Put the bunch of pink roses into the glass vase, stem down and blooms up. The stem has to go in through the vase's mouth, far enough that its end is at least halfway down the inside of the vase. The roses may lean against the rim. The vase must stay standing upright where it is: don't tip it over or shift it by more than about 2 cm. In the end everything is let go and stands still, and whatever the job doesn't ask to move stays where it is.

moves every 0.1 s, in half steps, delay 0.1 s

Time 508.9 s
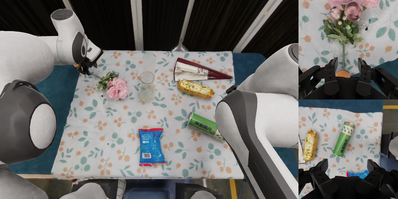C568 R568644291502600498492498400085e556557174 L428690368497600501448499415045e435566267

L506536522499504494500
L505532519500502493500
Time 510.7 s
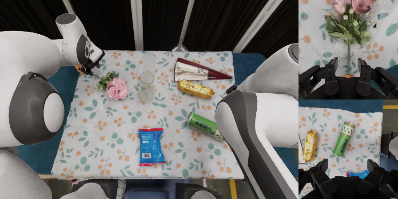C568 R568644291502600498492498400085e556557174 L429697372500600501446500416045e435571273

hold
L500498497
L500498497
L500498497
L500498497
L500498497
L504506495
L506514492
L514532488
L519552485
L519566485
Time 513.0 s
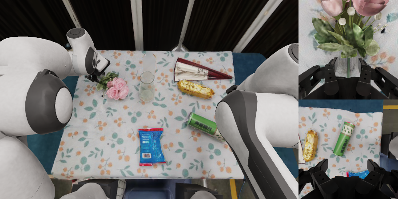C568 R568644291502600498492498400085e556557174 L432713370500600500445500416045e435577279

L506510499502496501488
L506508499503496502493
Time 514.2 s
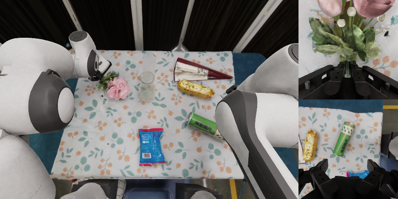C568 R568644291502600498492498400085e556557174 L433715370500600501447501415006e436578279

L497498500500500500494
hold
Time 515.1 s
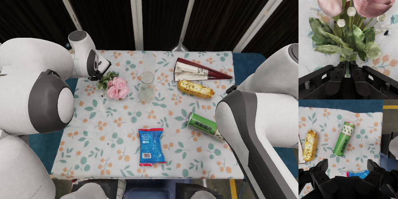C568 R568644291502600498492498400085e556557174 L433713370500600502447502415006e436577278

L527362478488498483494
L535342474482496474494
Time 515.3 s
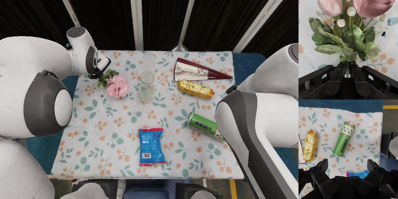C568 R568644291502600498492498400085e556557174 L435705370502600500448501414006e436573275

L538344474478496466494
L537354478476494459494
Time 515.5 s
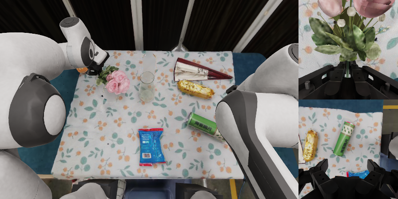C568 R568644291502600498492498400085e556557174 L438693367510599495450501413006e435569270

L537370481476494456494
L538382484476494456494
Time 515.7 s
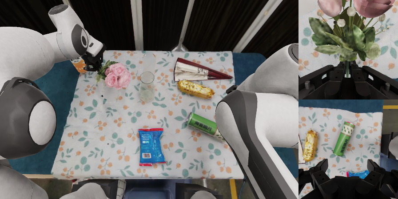C568 R568644291502600498492498400085e556557174 L441682365521597490453501412006e433566267

L542388484476494456494
L548388484475494453494
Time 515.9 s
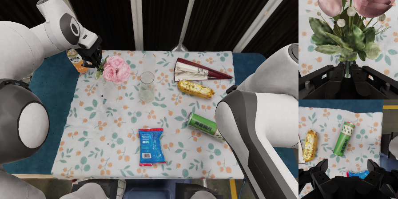C568 R568644291502600498492498400085e556557174 L444674364533593485455501411006e432565266

L555386481475494453494
L556386480478494453494
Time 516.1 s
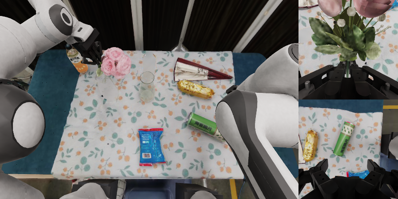C568 R568644291502600498492498400085e556557174 L449666363544588480458501409006e430565265

L561390476480494454494
L564392473480494454494
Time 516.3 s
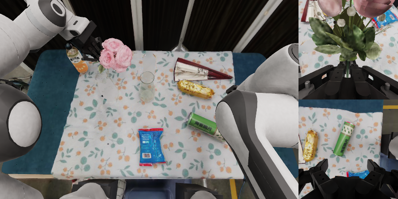C568 R568644291502600498492498400085e556557174 L454659362555580478460502408006e429565265

L571398466479494456494
L575402464477494455494
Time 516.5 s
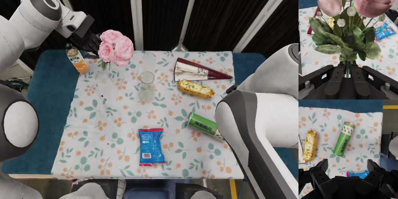C568 R568644291502600498492498400085e556557174 L460651360565572475462503408006e428565264

L582410459477492455494
L586416457477492455494
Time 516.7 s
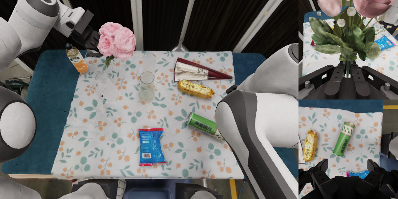C568 R568644291502600498492498400085e556557174 L467645358574561474464504407006e428564264

L584432453478492460494
L583446448478492463494
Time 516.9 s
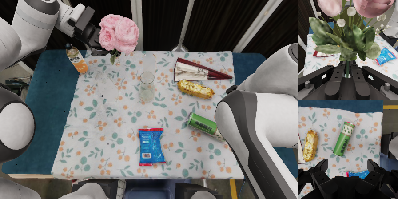C568 R568644291502600498492498400085e556557174 L474640357582551473467504406006e428564263

L569458450482494468494
L569464447485496473494
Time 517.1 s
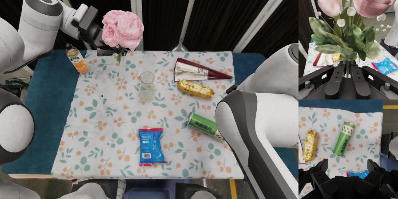C568 R568644291502600498492498400085e556557174 L481637354587542473469503405006e428564263

L570468445487496477494
L571470446489498479494
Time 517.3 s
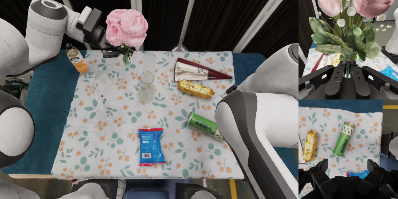C568 R568644291502600498492498400085e556557174 L486635352590535473471503404006e429563262

L555476451491498485494
L547484458495500491494
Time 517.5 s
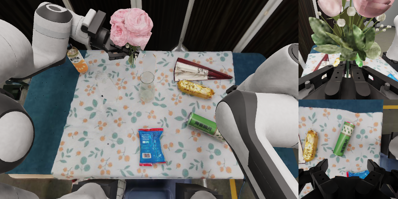C568 R568644291502600498492498400085e556557174 L492634349592529473471501404006e430562261

L541490463
L539494469
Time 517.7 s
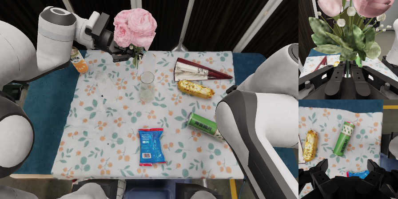C568 R568644291502600498492498400085e556557174 L495633347592527472471501404006e430562260

L538496471
L532496474
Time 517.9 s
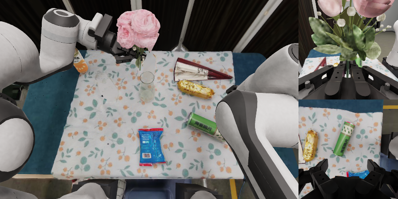C568 R568644291502600498492498400085e556557174 L498633346592527472471501404006e431561259

L527494475
L521494479
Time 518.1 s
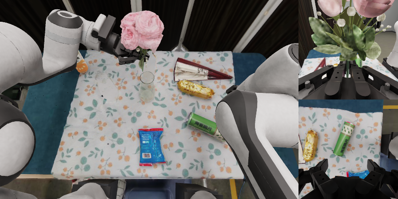C568 R568644291502600498492498400085e556557174 L500633345592527472471501404006e432561259

L519494479
L520494480500500500494
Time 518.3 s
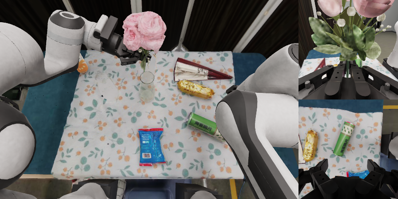C568 R568644291502600498492498400085e556557174 L501633345592527472471501404006e432560258

L520496480
L516496482
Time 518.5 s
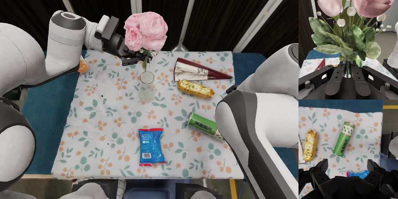C568 R568644291502600498492498400085e556557174 L503633344593526473471500404006e432560258

L509496485
L505494486
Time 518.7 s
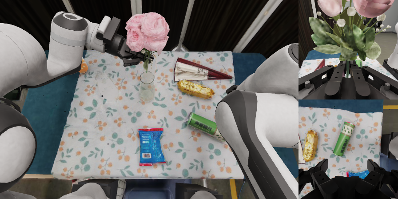C568 R568644291502600498492498400085e556557174 L503633344593526472471500404006e433560258

L503494487
L501494488
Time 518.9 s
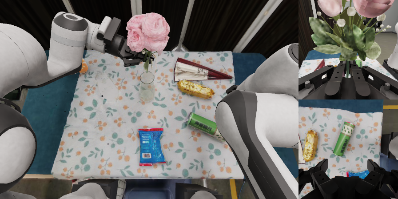C568 R568644291502600498492498400085e556557174 L504633343592526472471500404006e433560257

L500494490
L498496496
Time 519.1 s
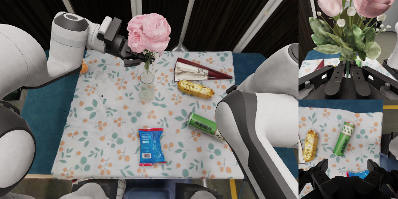C568 R568644291502600498492498400085e556557174 L504633342592527472471501404006e433559256

L496500499
L496502502
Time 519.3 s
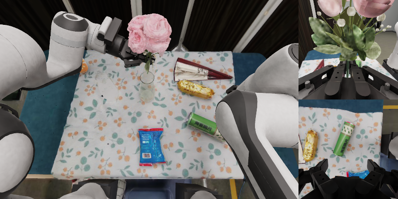C568 R568644291502600498492498400085e556557174 L504632342592527473471501404006e433559256

L498502503
hold
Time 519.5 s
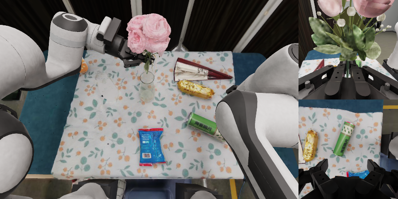C568 R568644291502600498492498400085e556557174 L504632342592527473472501404006e433559255

hold
hold
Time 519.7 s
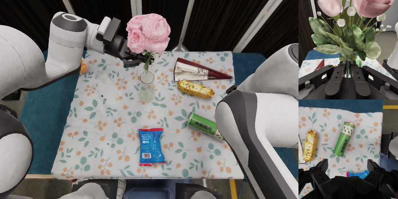C568 R568644291502600498492498400085e556557174 L504632342592527473472501404006e433559255

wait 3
L502512501
L501522498
L501550498
L500576497
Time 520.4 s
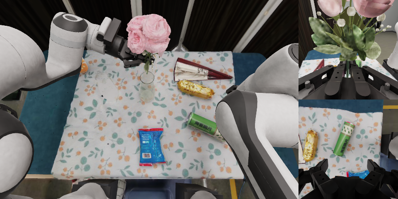C568 R568644291502600498492498400085e556557174 L504634342592527473472501404006e433559256

L497594498
L497600498
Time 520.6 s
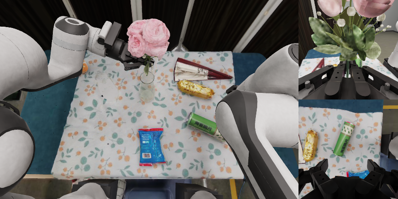C568 R568644291502600498492498400085e556557174 L503640342593527474472501404006e432561258

L498576499
L497566500
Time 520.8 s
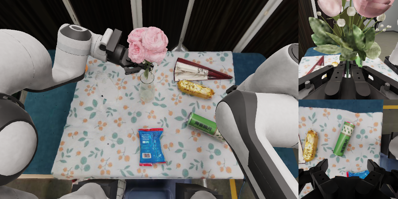C568 R568644291502600498492498400085e556557174 L503647342593526474473501404006e432562261

L497556500
L497546500
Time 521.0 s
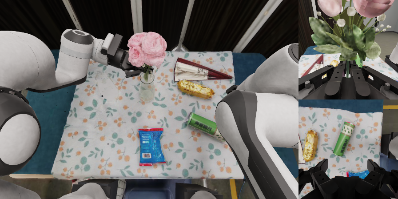C568 R568644291502600498492498400085e556557174 L503650342593525474473501404006e431564263

L497544500
L496542499
